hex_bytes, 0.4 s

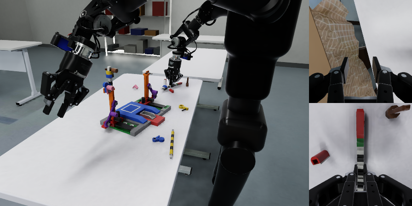R 106 448 1310, -11 99 2, 71 9 -70, 12. L -267 261 541, -41 82 -39, 47 56 68, 42. Camera 470, 0 40 92, 100 0 0

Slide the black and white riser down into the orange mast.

6E283D5CE7EA6F081EFFF85D9ED5CD6779268F4806
